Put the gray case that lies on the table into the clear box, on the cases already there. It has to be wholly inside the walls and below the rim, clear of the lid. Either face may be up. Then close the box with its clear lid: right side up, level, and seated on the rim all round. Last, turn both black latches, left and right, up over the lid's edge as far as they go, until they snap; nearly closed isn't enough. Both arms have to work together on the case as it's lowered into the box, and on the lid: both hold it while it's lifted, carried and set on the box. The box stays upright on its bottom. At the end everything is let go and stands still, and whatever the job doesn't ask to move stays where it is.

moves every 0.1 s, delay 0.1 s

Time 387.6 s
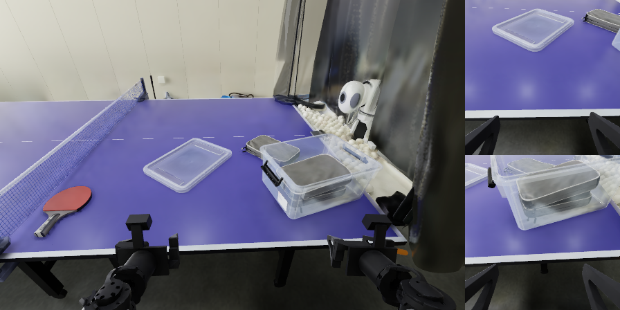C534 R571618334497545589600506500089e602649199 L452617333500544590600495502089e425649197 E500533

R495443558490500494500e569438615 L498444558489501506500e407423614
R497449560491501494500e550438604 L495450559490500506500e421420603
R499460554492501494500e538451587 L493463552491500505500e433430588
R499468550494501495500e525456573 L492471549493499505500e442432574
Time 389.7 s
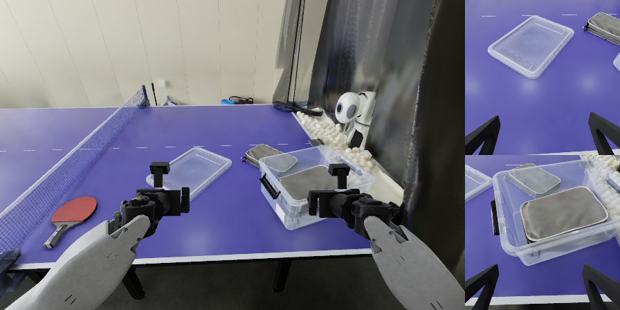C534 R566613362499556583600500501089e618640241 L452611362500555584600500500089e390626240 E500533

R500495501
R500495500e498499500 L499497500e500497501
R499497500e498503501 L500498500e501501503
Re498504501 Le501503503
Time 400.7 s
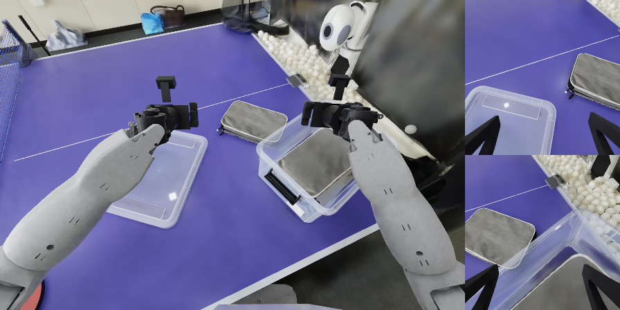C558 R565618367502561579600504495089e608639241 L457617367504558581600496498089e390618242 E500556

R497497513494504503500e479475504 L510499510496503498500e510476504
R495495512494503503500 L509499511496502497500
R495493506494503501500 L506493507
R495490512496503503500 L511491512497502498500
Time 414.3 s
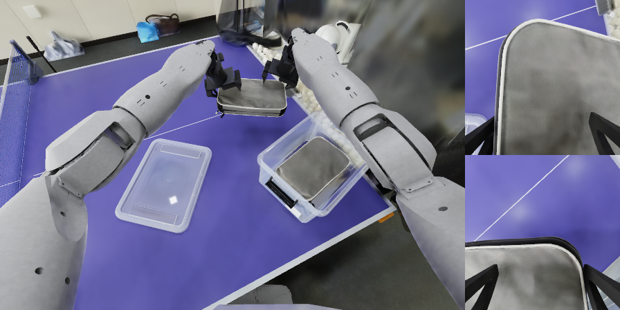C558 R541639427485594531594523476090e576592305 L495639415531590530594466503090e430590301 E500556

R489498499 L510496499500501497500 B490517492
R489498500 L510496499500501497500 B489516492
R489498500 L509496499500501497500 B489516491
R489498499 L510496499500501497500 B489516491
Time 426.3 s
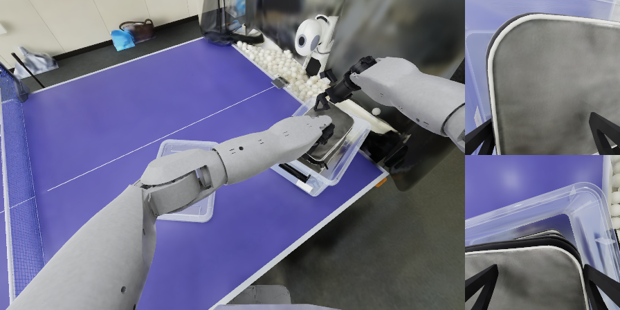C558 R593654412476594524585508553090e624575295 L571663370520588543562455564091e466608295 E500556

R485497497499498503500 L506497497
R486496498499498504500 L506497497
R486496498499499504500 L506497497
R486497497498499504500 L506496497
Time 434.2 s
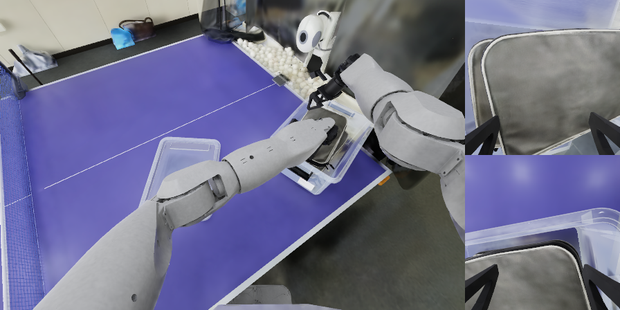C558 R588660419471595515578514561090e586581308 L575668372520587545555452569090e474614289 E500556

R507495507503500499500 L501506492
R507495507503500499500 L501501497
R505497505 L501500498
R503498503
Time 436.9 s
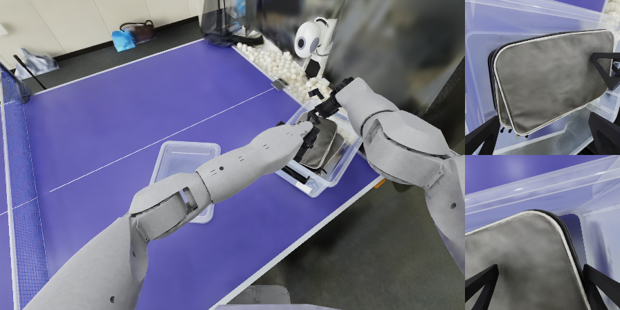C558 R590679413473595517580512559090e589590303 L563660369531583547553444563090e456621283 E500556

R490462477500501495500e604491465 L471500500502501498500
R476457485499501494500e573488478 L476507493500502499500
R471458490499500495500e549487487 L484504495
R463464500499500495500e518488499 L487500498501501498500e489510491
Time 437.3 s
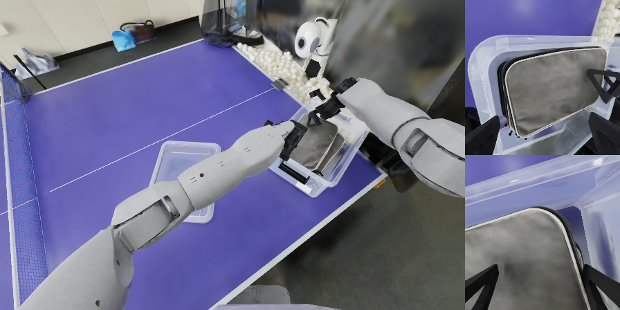C558 R590674409480597516582508556090e605589299 L553661369533581548552442562090e448624279 E500556

R459474512500500496500e490490511 L488498500e491510490
R463486516501500497500 L489500498
R471494509 L493504495
R479497506499500499500 L492502498501501500500
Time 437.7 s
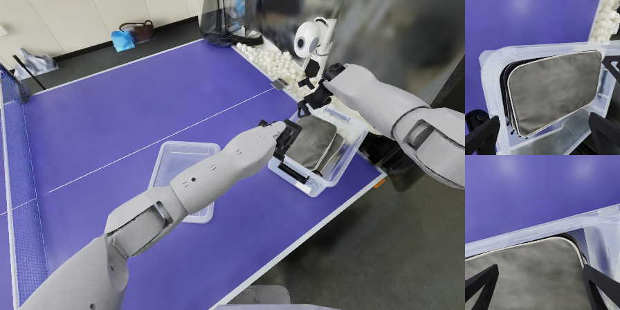C558 R575665415483597518582504557090e604586301 L549660369535580549551440561090e445626276 E500556

R488499505 L493500499
R488497506499501498500 L494500499
R486495506 L495501499
R485495506500500499500 L496500499e498507495
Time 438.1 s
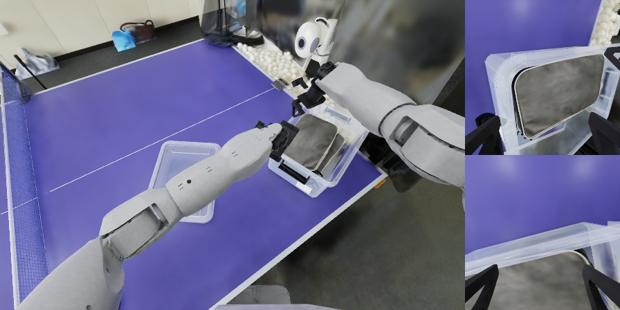C558 R573665416486598516583503555090e598586303 L547660368535580550552440561090e443627275 E500556

R487497504 L496500500501501499500e498507495
R491498503499500499500e493494506 L497501499
R493498503e494493506 L499501498
R492494505500500498500 L497500498
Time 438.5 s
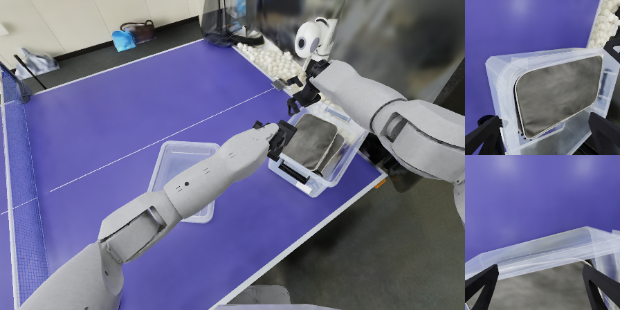C558 R570666417488598515584502555090e593584305 L546660369536579550551439560090e442628274 E500556

R490493506 L497500499
R492497502 L498501499
R496500499e502501500
hold
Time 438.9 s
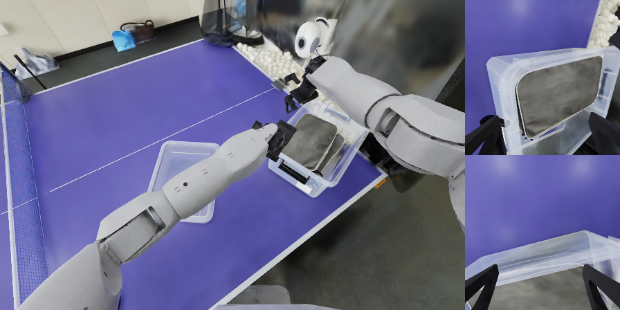C558 R567663419489598516583501555090e591583307 L545660369536579550551438560090e442628273 E500556

hold
hold
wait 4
R488499491501500502500 L486504498500502502500
R476497482502500503500 L471508497501504504500
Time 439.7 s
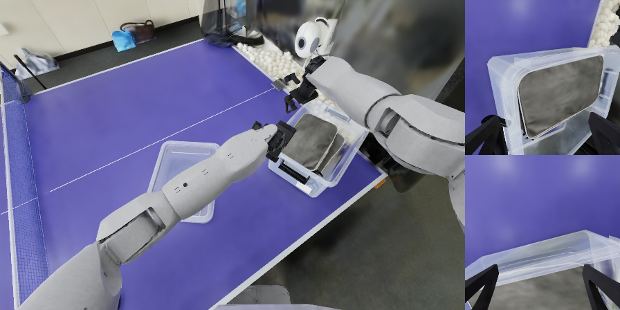C558 R565664418488598517584501555090e594582306 L545660368537579550553438559090e439627273 E500556

R474496476502499504500 L461511497501505505500
R476491478504499503500e536489491 L458513497501505506500
R474489479504498504500 L460513496501505506500
R474494478503498504500 L462511495501505505500e473499487
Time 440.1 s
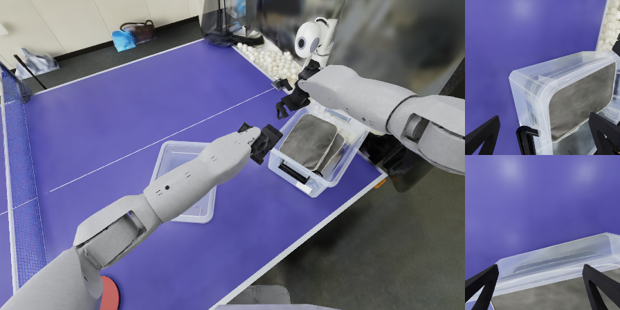C558 R554662409484596521583502556090e606579303 L530664366535581548561442553090e429626270 E500556

R481497484501499503500 L475507497501503504500e483500490
R482502481500499503500 L474509496501503504500
R479501480502500502500 L470509495502505504500
R472498476502499504500 L465508496503506505500
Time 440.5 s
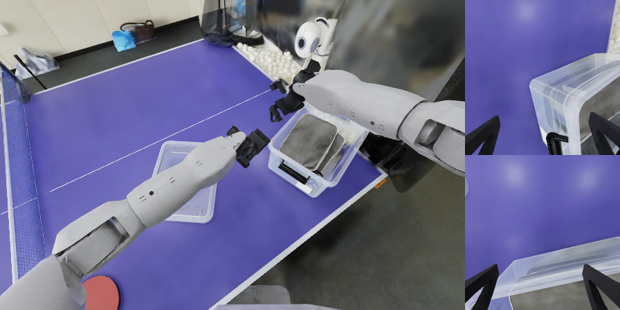C558 R545660402479595524582504557090e611580300 L520667364535581547567443548090e420625266 E500556

R481502482501499503500 L469509499501503505500
R482503481501499503500e508497497 L471510498501503504500
R478500480502500503500e509496497 L470509497503505504500
R473495477503499503500 L465510495503506505500
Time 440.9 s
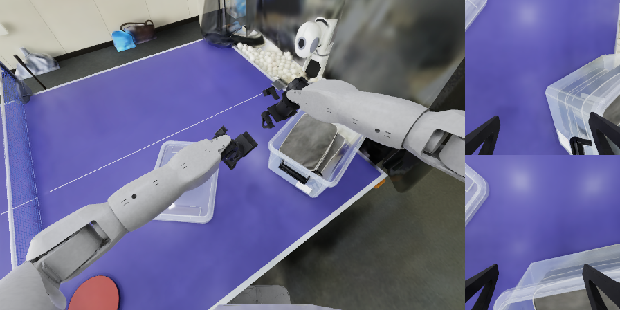C558 R538662394476594524582506557090e614582298 L509670364533582548572446543090e412623264 E500556

R479492488503499503500 L469509497501503505500
R480498485502499503500 L469508499502503504500
R478502481502500503500e503501498 L468509497503505504500
R472504474501499504500e504502497 L464511495503506505500
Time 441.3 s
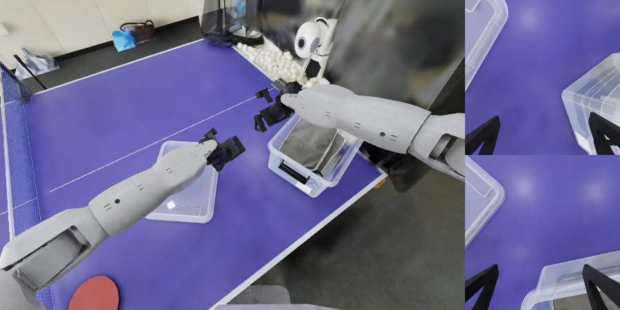C558 R528659388471591529581507558090e616583297 L497673362533581548578448534090e403619259 E500556

R481501483501499503500 L470510496502503505500
R481498488502500503500 L471508498503503504500
R480501485502500503500 L469508497503505504500
R474503479502499504500 L464511494503506505500
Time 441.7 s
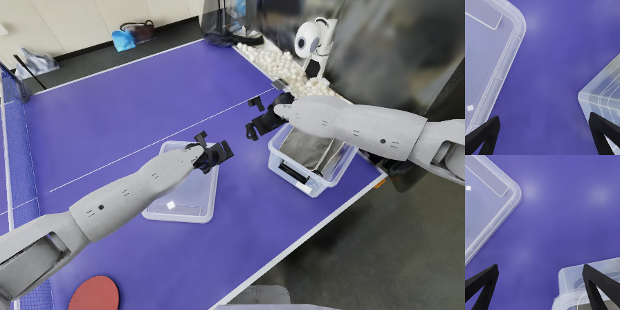C558 R520659381468589531580509559090e617584295 L486676360532581549583451527090e395615255 E500556

R480505482501499503500 L469509497502503504500
R482508483501500502500 L470508498503503504500
R479508483502500503500 L469509497504505504500
R473509479501499504500e494509498 L463512495504506505500
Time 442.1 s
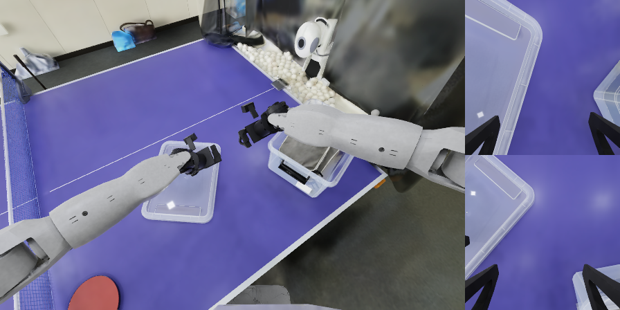C558 R513661375464587533580510559090e617588294 L475679359531580551587454518090e388612251 E500556

R479507483 L469510496502504504500e488495486
R480508485501499502500 L469508498502504504500e489495486
R478509485502500503500 L469510496503505503500
R474513480502499503500 L465513493504506504500
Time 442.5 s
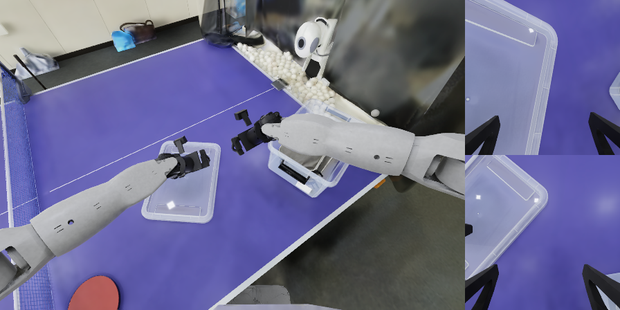C558 R505664369461585534579512560090e615591293 L464682358532579552590457509090e383608246 E500556

R480511483 L470509496503503504500
R481513484501499502500e492518494 L468509497503503504500
R480515486502500503500e490521492 L468509497504505503500
R477520482501500503500 L462511495504506503500
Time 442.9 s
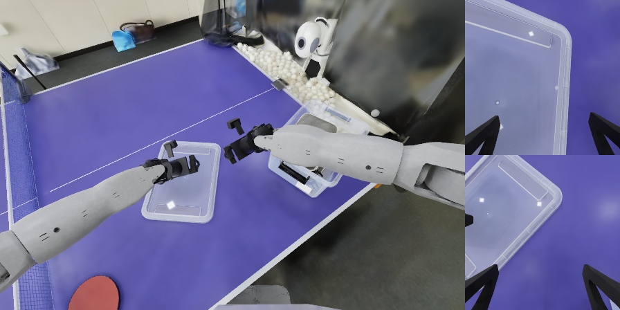C558 R499668364458583536578513561090e613595292 L454685356533577554592460502090e379605243 E500556

R483519481 L469510496502503503500
R483518485500500502500 L467509497503503504500e492495489
R482520489502500503500e488522490 L468509497505506503500
R480524486502500503500e486526488 L465513493504507503500
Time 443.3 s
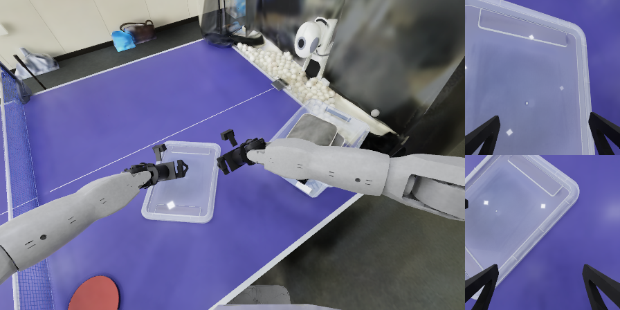C558 R493675358456582536577514562090e610602289 L442688355534575556593463493090e375601239 E500556

R484522484 L470512495502503503500
R485527482 L467508499504503503500
R484527488501500502500 L468507499506505502500
R482526491502500503500 L465508498506506503500
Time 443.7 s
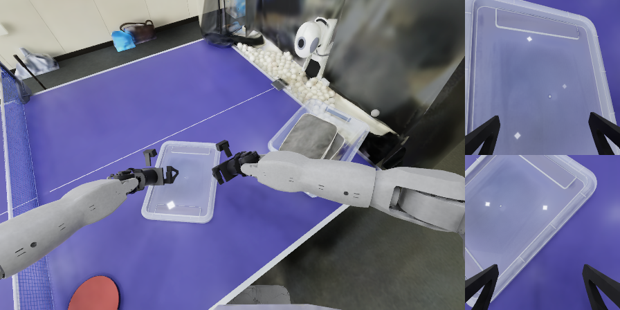C558 R487685353454580538577515562090e605610285 L431692353538572557592466481090e372598235 E500556

R485519489e487519489 L471508497503503503500
R488520488e489519488 L474507498503502502500
R489519489500500502500 L480505499504503501500
R490518490 L482505498503504501500
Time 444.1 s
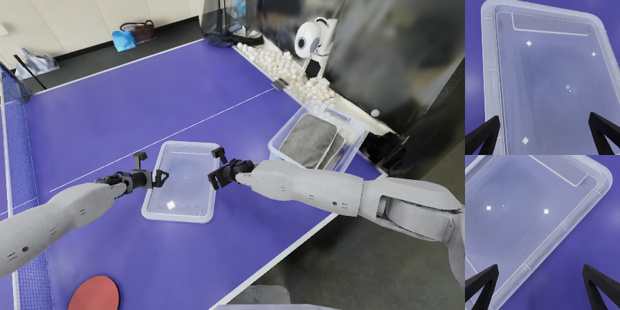C558 R482693349452579539576516562090e601615282 L421695352540570559592469475090e370597233 E500556

R491512494 L484505498502503501500e500503495
R492509497 L485503500e501503495
R492507497 L489505498502501501500
R493506496e494508494 L493506497
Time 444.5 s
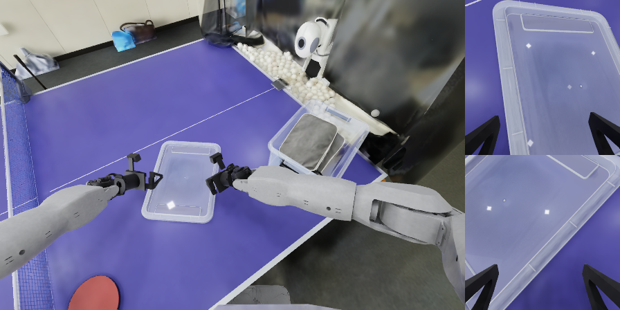C558 R480697348451578539576516562090e599618281 L415696351541570559591471471090e370597232 E500556

R494507495500500502500e495509492 L493504499501502500500
R494509494 L493502500502502500500
R495509495 L492502501
R495505497 L495501501
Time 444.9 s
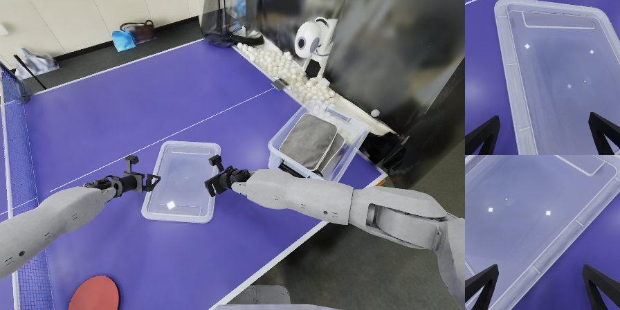C558 R479699347450578539576517562090e598620279 L413697351542569559590471469090e370597232 E500556

R495501499 L497501500
R497500500
hold
hold
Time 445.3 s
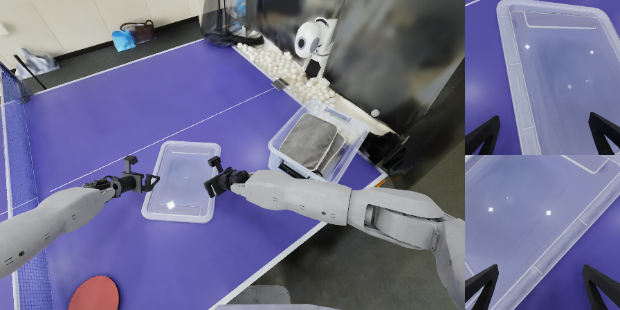C558 R478700346450577539576517562090e597620279 L412698351542569559591471469090e370597232 E500556

hold
hold
hold
hold
hold
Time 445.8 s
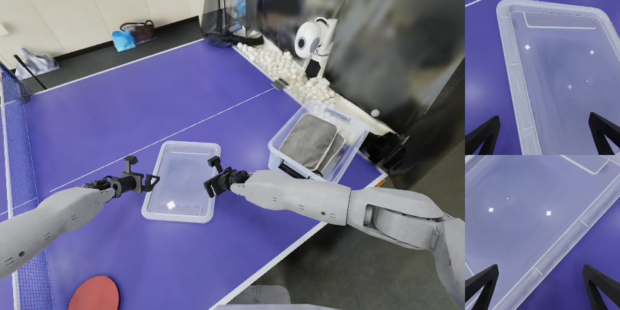C558 R478700346450577539576517563090e596620279 L412698351542568559591471469090e370597232 E500556

hold
R498509500 L501510501
R496519500 L502519501
R495525499 L503526501
R493525498 L510527500
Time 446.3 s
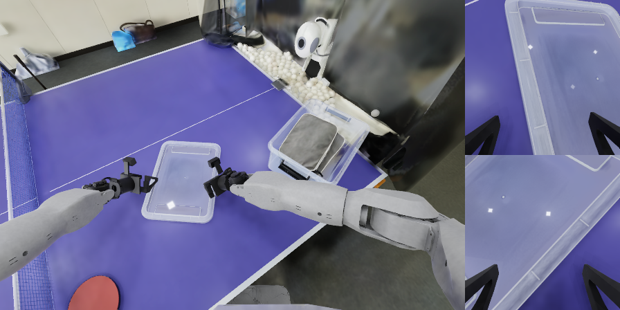C558 R477706347450577539576517563090e593622279 L409703351541569560591473469090e372600233 E500556

R491516499 L514519501
R490508500e487509494 L514511501
R487502500e487508494 L514503502
R486503497 L514500502
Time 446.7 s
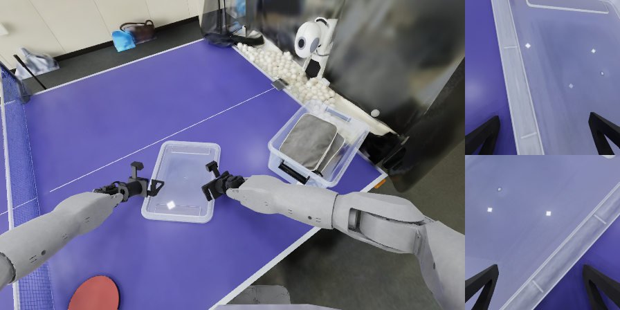C558 R473710348450577540576517562090e588624277 L414709351541569559591472469090e375604234 E500556

R486502496 L515499501
R487500498 L517500501
R491500497 L515499500
R493499496 L517498499500502498500
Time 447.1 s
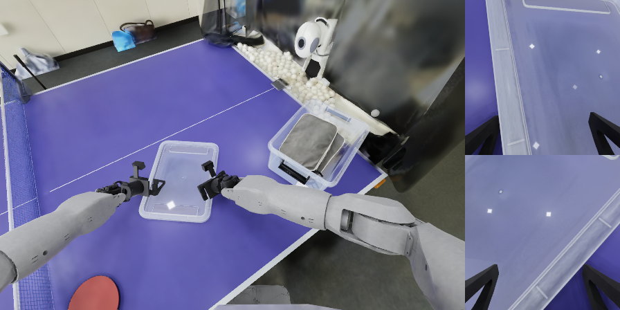C558 R470710348451577540577517562090e585626277 L414709352538570561592475471090e375604234 E500556

R495491496 L517489499500503497500
R495483496 L517481499500503497500
R495472497 L515470499500503496500
R493464497 L513464501500502497500e490488491
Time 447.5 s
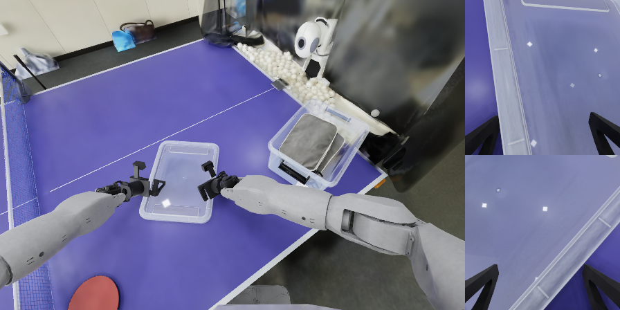C558 R472709346453579539577515561090e587625277 L416706349539571559592475470090e373601233 E500556

R491457500501498503500 L510460503501501497500e489487491
R491456501501499503500e509497501 L511463501501501497500
R493461499e507499499 L512470496500502497500
R492466498500499503500 L511470499500502497500
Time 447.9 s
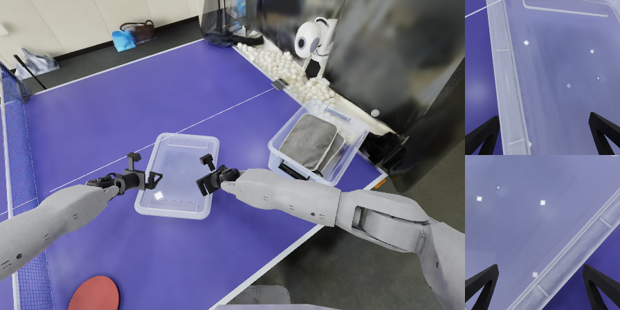C558 R472695348453578540578515561090e591623278 L415693351538570560592475470090e369596230 E500556

R492482493500498502500 L511479501500502497500
R492490494 L511488502501502497500
R492493496 L512494502501502497500
R493494497 L512495501500502497500
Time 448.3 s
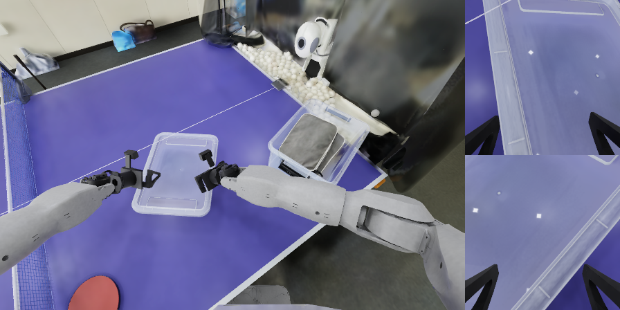C558 R472690348453578541577515561090e592623278 L415688350538571559592475470090e367593229 E500556

R493494497 L512495501500502497500
R493495497 L512495501501502497500
R494495496 L512496501501501497500
R494496497 L511496501
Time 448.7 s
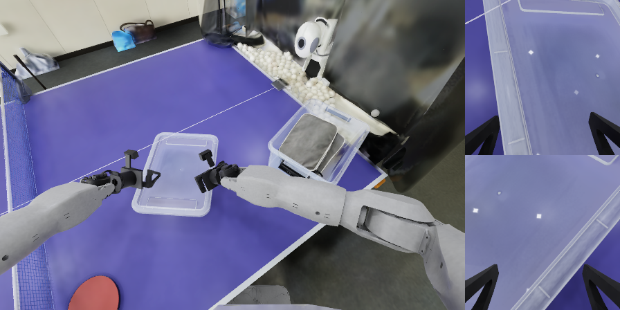C558 R472690347453578541577515561090e592623278 L415688350539570560592475470090e367593229 E500556

R494497496 L510497500
R494497497 L509498500
R494497497 L509498499
R494497497 L509498499
R494497497 L509498499
R494497497 L509498499
R494497497 L509498499
R494496497 L509498499
R493497497 L509499499
R493497497 L509499499
R493497497 L509498499
R501489499 L516491502
R509482501 L524484503
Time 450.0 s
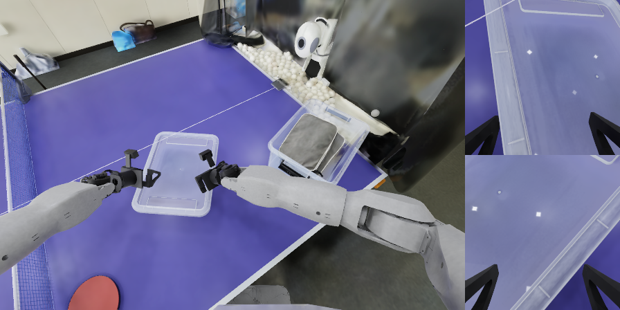C558 R472690347453578540577515561090e595622278 L416687351538570560592475470090e367593229 E500556

R522472505 L537472507500503497500
R530463510500500501500 L545463510500503497500
R536459511500501501500 L551460513501504497500
R538460511501502501500 L554461513501504497500
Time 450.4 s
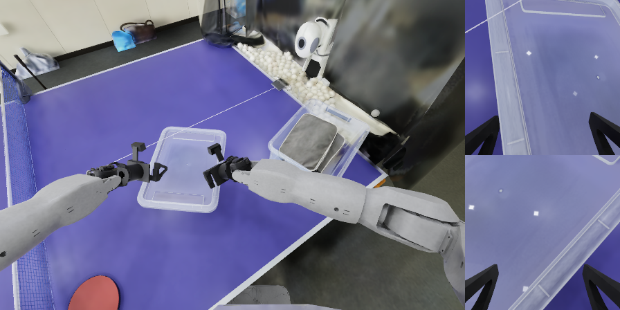C558 R484678350453579540578515561090e605618277 L428676355539571559592476469090e367592232 E500556

R541465508500502501500e536487491 L556466512500504496500
R543468506500502501500e536486490 L559468511500505496500
R538475504500503501500 L554474509500505497500e516519515
R533483501 L549479508500505497500e516520514
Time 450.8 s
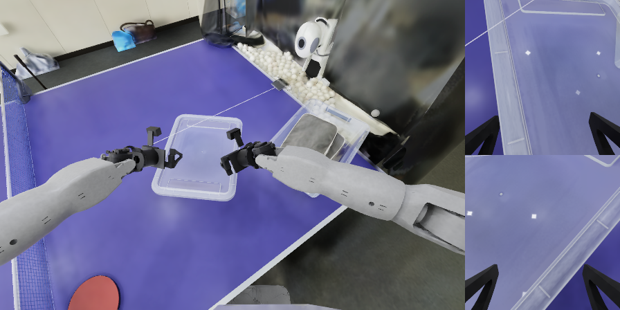C558 R499666354454578543580515558090e617613275 L443665360541570558590475465090e370595237 E500556

R528484502499502501500 L545485505499504497500
R528483502499502501500 L544490502498505497500
R530483503500503501500 L545487505499505497500
R530484503500503501500 L546485507499505497500
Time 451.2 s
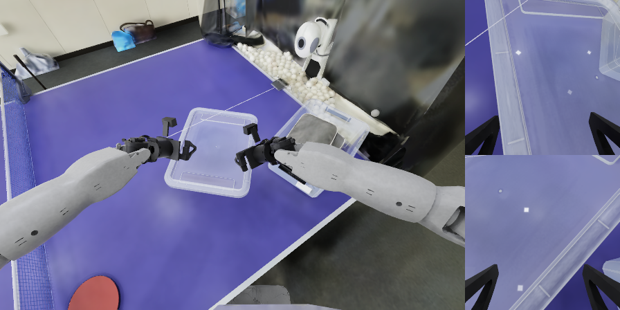C558 R512661355457579544582515555090e627608272 L456659364544570556589475462090e375600242 E500556

R531486503500503501500 L547487507499505497500
R531487502500503501500e524482492 L547488506499506497500
R531488501500504501500e523482491 L547490506499506497500
R531488503500504501500 L547491506499506497500
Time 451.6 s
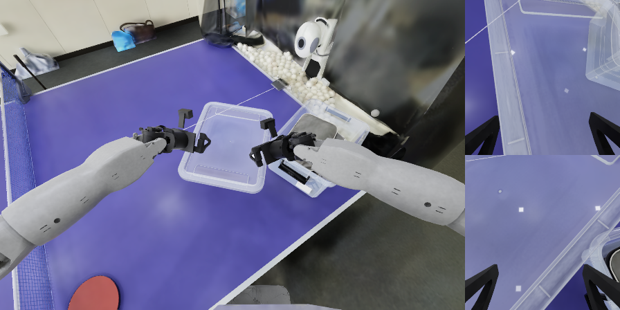C558 R527656356460579547586515549090e636602267 L472654368548570553586474456090e383605251 E500556

R531489503500504501500 L547492507499506497500
R530490503500504501500 L546492506499506497500
R530491502500504501500 L547494506499506498500
R530492501500504502500 L547495505499506498500
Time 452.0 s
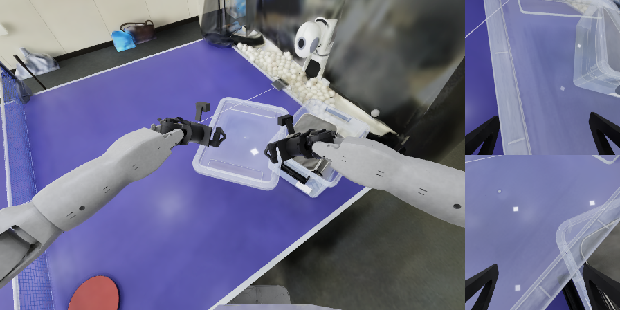C558 R540653357464579549589514544090e644597262 L486651372551569551583474451090e391608259 E500556

R530493501500504502500 L547496505499507498500
R531494501500504502500 L547496505498507497500
R530494501500505501500 L547497506498507497500e524497527
R530494501500505501500 L547497506499507498500e523495528
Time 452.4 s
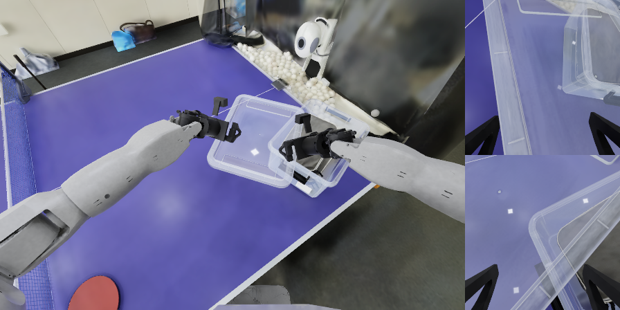C558 R554652358467579551592514537090e650593257 L500650376555570546579474445090e400610268 E500556

R530495502500505501500 L546495506499507497500
R530495503500505502500 L547493508499507497500
R530496502500505502500 L547498506498507498500
R531498501500505501500 L547501504498507498500
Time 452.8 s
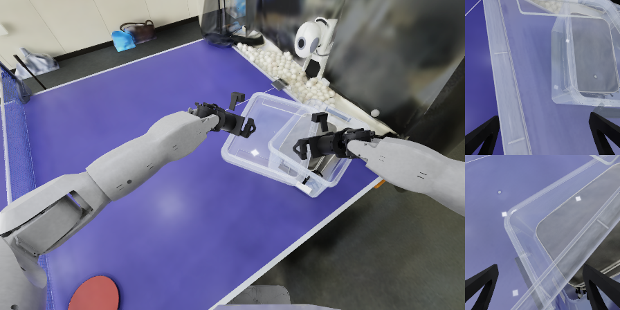C558 R566651358471579554594514530090e656588251 L514649381559569542575473439090e409608277 E500556

R531498502501505501500 L548500504499507498500e529492525
R530498503501505501500 L547501504499507498500e528489525
R531499504500505501500e508496485 L547497505499507497500
R530498504500506501500e507496486 L548495507499507497500
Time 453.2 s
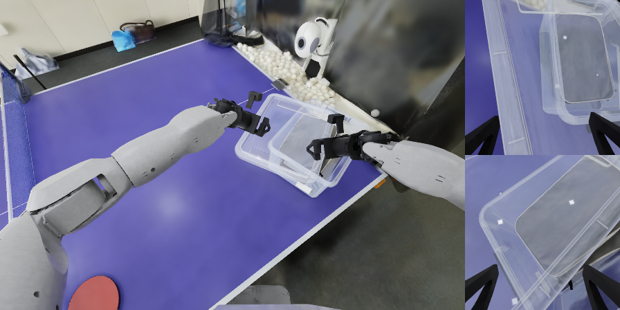C558 R578651358475579556596514523090e660585246 L528651384562569537570473434090e420606286 E500556

R530501502500506501500 L547499505499507498500
R530505500500505501500 L548502503498507498500
R532503502500505501500 L549502503498507498500
R532500504501506501500 L548502504499507498500e539488519
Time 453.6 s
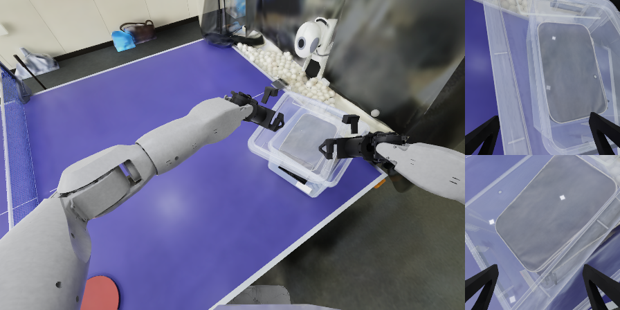C558 R590654358479580557598514516090e662583241 L543652389565569531564472429090e432603293 E500556

R529498505501506501500 L545500503499507498500e536488517
R523498505501505501500 L538497503499506498500
R518497505501503501500 L532496502499504498500
R514497504501502501500 L528500499499504498500
